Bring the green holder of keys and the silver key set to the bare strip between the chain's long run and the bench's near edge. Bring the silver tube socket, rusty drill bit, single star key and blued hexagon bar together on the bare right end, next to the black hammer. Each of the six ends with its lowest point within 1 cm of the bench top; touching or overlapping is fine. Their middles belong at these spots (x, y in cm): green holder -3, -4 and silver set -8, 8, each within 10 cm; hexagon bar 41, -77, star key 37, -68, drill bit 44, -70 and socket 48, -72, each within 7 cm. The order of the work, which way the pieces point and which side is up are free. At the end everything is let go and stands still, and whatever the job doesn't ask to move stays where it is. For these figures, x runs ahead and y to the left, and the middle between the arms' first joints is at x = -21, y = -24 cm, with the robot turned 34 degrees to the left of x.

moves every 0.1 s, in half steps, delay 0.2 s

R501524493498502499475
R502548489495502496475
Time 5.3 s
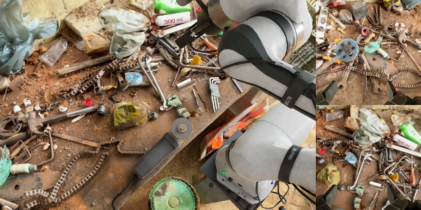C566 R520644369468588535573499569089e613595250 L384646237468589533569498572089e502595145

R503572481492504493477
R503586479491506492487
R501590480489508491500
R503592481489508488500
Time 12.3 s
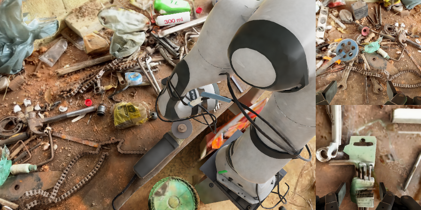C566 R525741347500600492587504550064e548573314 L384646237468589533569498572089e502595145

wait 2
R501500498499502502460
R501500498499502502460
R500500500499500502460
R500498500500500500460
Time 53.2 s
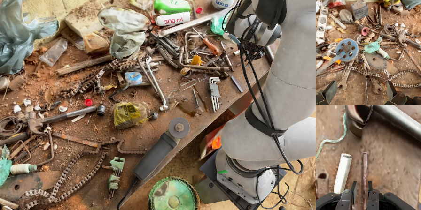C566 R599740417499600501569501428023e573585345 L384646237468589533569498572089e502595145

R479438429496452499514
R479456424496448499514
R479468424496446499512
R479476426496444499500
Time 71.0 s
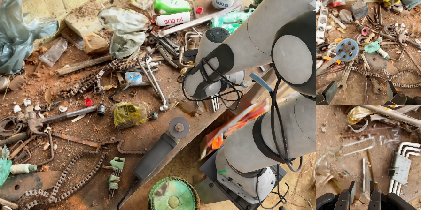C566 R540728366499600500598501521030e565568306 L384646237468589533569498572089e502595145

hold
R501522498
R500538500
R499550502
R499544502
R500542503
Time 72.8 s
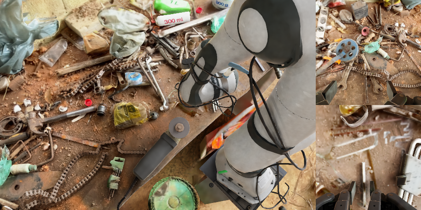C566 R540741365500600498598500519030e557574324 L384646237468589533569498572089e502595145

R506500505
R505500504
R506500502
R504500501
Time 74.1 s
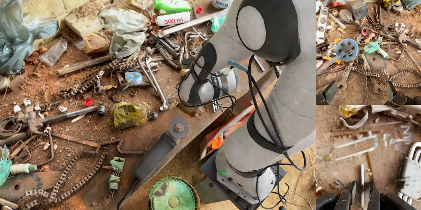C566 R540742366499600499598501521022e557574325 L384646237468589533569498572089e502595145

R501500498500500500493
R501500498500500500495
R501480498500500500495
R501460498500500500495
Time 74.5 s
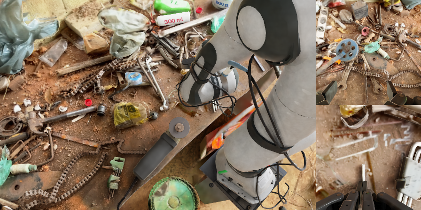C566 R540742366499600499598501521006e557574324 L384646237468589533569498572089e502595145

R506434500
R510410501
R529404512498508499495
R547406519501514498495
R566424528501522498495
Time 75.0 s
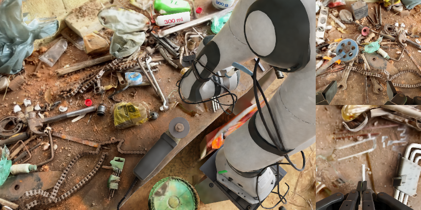C566 R540737367499600499598501521006e560572319 L384646237468589533569498572089e502595145

R580444532500526497495
R586464535498532499495
R586476538497534497495
R584484543497536497495
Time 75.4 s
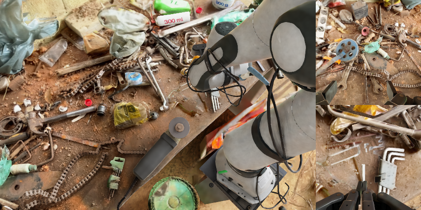C566 R549728372499600500599501512006e567568309 L384646237468589533569498572089e502595145

R583486548497536497495
R582488552497538497495
R583494553495540496495
R583498553495542496495
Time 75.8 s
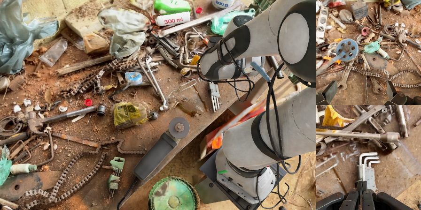C566 R561726378498600501600502495006e570568308 L384646237468589533569498572089e502595145

R583500553493542496495
R585502555493540496495
R585500555494540498495
R584502556494540498495
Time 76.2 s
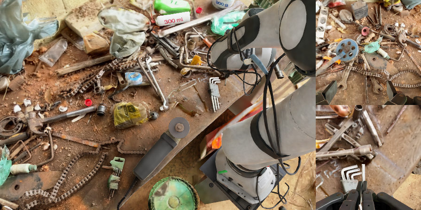C566 R572725385498600502597502476006e571569312 L384646237468589533569498572089e502595145

R582502555493540499495
R582508555493540499495
R582512555493538499495
R576528553493534499495
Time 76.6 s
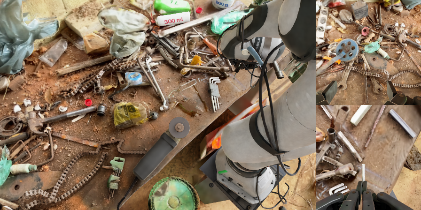C566 R584725392499600502591502459006e573571317 L384646237468589533569498572089e502595145

R570540547493530499495
R551536536493522499495
R535546527493514499495
R520546523496508499495
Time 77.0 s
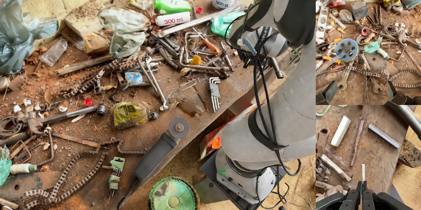C566 R595728398499600502583502445006e574573325 L384646237468589533569498572089e502595145

R513546519
R508540518
R507534517
R507528517
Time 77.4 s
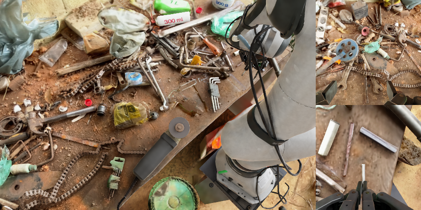C566 R598735399499600500580500440006e574577333 L384646237468589533569498572089e502595145

R506524518
R504520517
R504516517
R503516515
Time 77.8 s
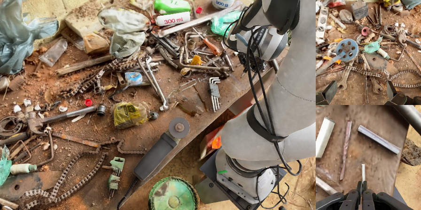C566 R598739399500600499580500440006e574580338 L384646237468589533569498572089e502595145

R504516514
R504512514
R505508515
R504502517
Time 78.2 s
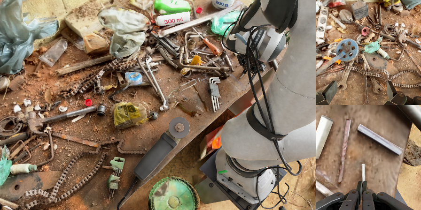C566 R598742399500600499580500440006e574581340 L384646237468589533569498572089e502595145

R504500517
R503498515
R501498514
R501500511
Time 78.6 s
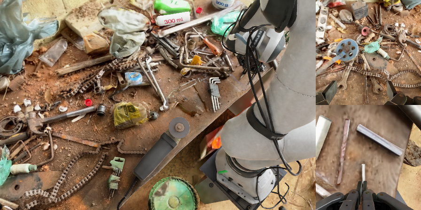C566 R598743399500600499580500440006e574582341 L384646237468589533569498572089e502595145

R502500507
hold
hold
hold
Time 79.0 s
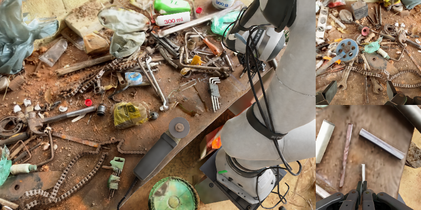C566 R599742401500600500580500440006e574582341 L384646237468589533569498572089e502595145

R497500497
R497498497
R497498497
hold
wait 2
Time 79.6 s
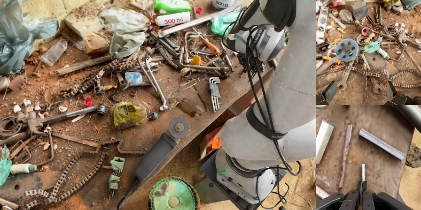C566 R599743401500600500580500440006e574582341 L384646237468589533569498572089e502595145

R498498499500500500515
R498496499500500500515
R500474500500500500515
R500452500500500500506
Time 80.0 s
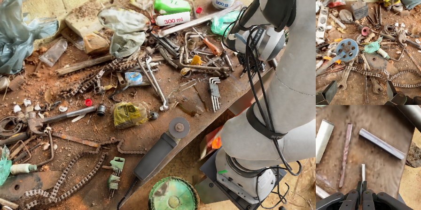C566 R599743401500600499580500440010e574582341 L384646237468589533569498572089e502595145

R495426496500496500500
R492404491500492500500
R471406475501482498500
R452414458501476498500
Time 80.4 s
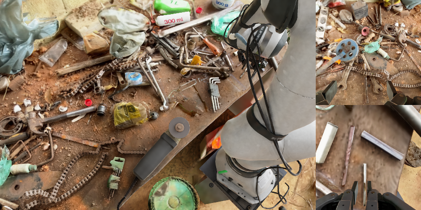C566 R599738402499600499581500442021e574580338 L384646237468589533569498572089e502595145

R432436441501468498540
R420454431501464498540
R418470427501458498540
R418478427501454498531
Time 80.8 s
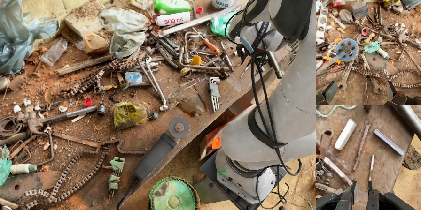C566 R593728400498600499588501453028e573574327 L384646237468589533569498572089e502595145

R418482429501450498522
R418484432504450498512
R419486435504450498500
R422488441506452500500
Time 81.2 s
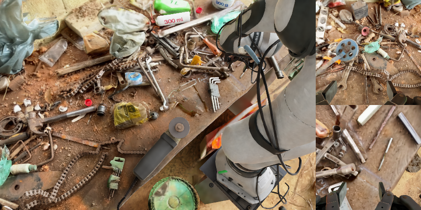C566 R581726391499600497596500474063e572571318 L384646237468589533569498572089e502595145

R441490455506464500500
R450492463507470501500
R459494468508474499500
R462496470508478499500
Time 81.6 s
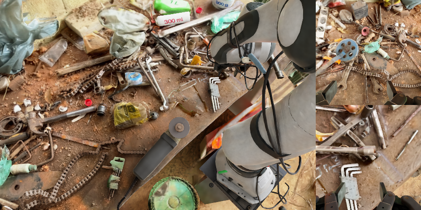C566 R570725384499600496600501494064e571569312 L384646237468589533569498572089e502595145

R465496473507480498500
R471496478507484498500
R477498483506486500500
R481502486507490501500
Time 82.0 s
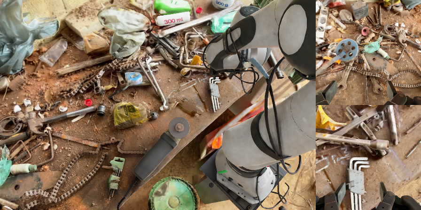C566 R565725380499600496600501504064e570569310 L384646237468589533569498572089e502595145

R481504486507490501500
R481506486507490501500
R479508485507490501500
R481506489507492501500
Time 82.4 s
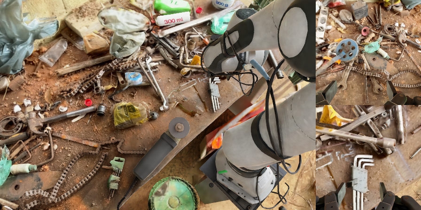C566 R563726379500600496600501509064e570568310 L384646237468589533569498572089e502595145

R487504491506494500500
R490502494506496500500
R493502496506498500500
R493502496506498500500
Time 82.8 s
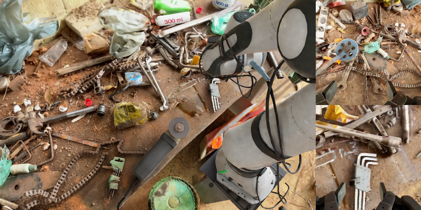C566 R562726378500600497599501512064e570568310 L384646237468589533569498572089e502595145

R493502496506498500500
R494500495
R497500497
hold
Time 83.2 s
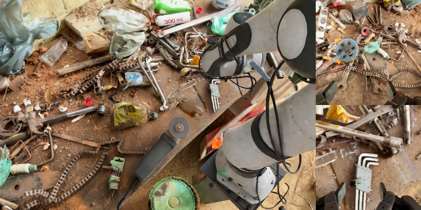C566 R561727377500600498599501513064e570568310 L384646237468589533569498572089e502595145

hold
R500496500
R500496500
hold
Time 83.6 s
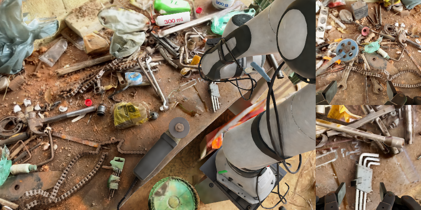C566 R561727377500600499599500514064e570568309 L384646237468589533569498572089e502595145

hold
hold
hold
hold
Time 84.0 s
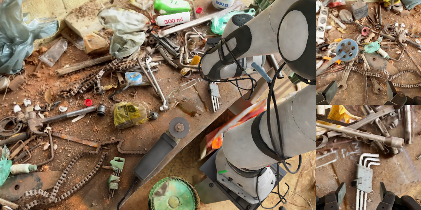C566 R560726377500600499599500513064e570568309 L384646237468589533569498572089e502595145

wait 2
R500524500
R500544500
R500548500
R502560501
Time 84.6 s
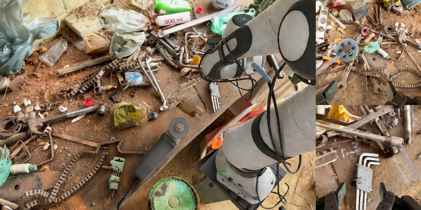C566 R560727377500600499599500513064e570568309 L384646237468589533569498572089e502595145

R502562504
R502560507
R501554508
R498542511
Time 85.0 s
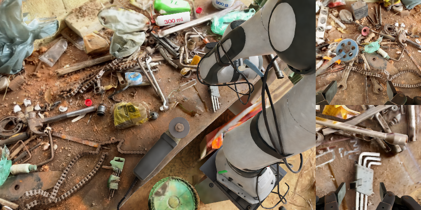C566 R560732376500600500599500511064e567570315 L384646237468589533569498572089e502595145

R498538514
R500534516
R500536516
R501534514
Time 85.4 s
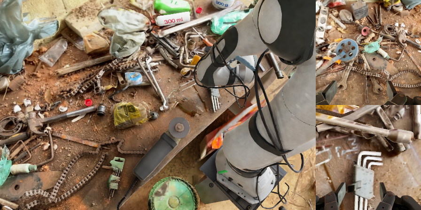C566 R560736375500600499599500511064e565572321 L384646237468589533569498572089e502595145

R504534514
R504534514
R504530514
R502524513
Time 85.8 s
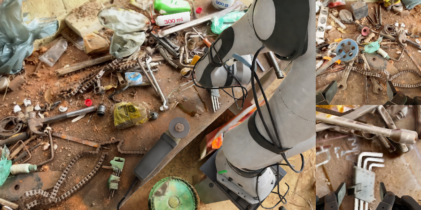C566 R560739375500600499599500511064e564573324 L384646237468589533569498572089e502595145

R502520513
R501518514
R501518514
R501518514
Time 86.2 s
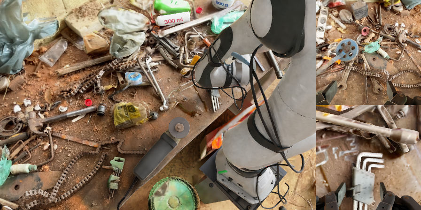C566 R560740375500600499599500512064e564574326 L384646237468589533569498572089e502595145

R502516510
R502514507
R500508503
hold
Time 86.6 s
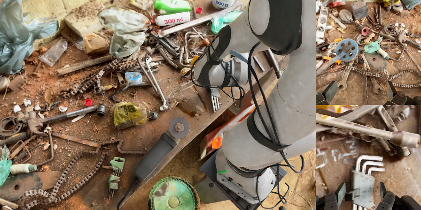C566 R560741377500600499599500512064e563575328 L384646237468589533569498572089e502595145

hold
R498494499
R500494500
R500494500
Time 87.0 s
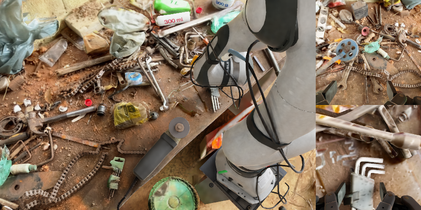C566 R560743377500600499599500513064e563576330 L384646237468589533569498572089e502595145

R500494500
R498494499
R498494499
R498494499
R500494497
R500496497
R501496496
R500498494
R501500493
R501500493
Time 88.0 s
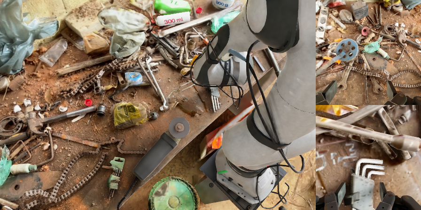C566 R560742378500600499599500513064e563576329 L384646237468589533569498572089e502595145

R501500496
hold
hold
hold
R501500498500502500460
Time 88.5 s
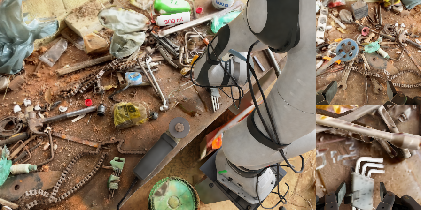C566 R560742377500600499599500513064e563575329 L384646237468589533569498572089e502595145

R501500498500502500460
R501500498500502500460
R500500500500500500460
R500500500500500500460
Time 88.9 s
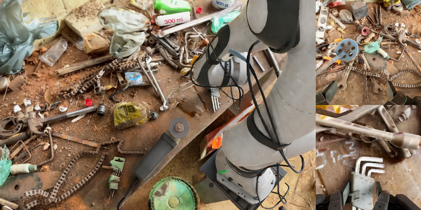C566 R560742377500600499599500513047e563575329 L384646237468589533569498572089e502595145

R500500500500500500460
R499476502500500500460
R499450502
R490408496500502500490
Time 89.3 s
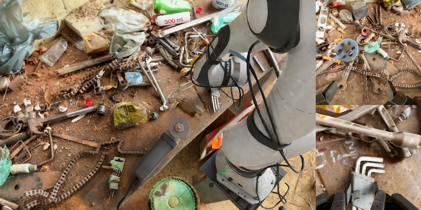C566 R561742377500600499599500512042e563575328 L384646237468589533569498572089e502595145

R478374492
R447364473502506501490
R423368455503510503490
R411400444504510501490
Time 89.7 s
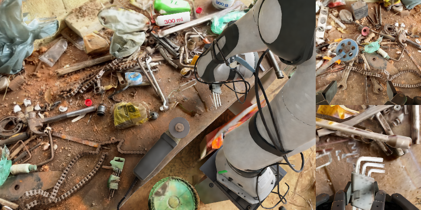C566 R560733377501600497599500512042e566571317 L384646237468589533569498572089e502595145

R408430442504510501490
R414454444504510498490
R417468449503510497490
R417474452503512497490
